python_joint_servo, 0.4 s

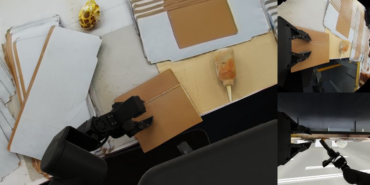R joints 42 -14 36 -75 84 22 -63, 107 -71 12, 94 35 0, 0 0 100, 36. L joints 11 35 -37 -128 -16 47 -44, 241 14 21, 14 -63 -77, -97 -25 3, 51. Camera 158 56 857, 17 -5 -98, -26 -97 0
right.servo_j([0.731, -0.245, 0.628, -1.316, 1.463, 0.383, -1.108])
right.gripper.move(0.036)
left.servo_j([0.198, 0.604, -0.649, -2.241, -0.273, 0.817, -0.762])
left.gripper.move(0.051)

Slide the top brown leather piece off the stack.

right.servo_j([0.719, -0.241, 0.630, -1.316, 1.464, 0.382, -1.096])
right.gripper.move(0.034)
left.servo_j([0.204, 0.604, -0.642, -2.263, -0.275, 0.838, -0.765])
left.gripper.move(0.050)
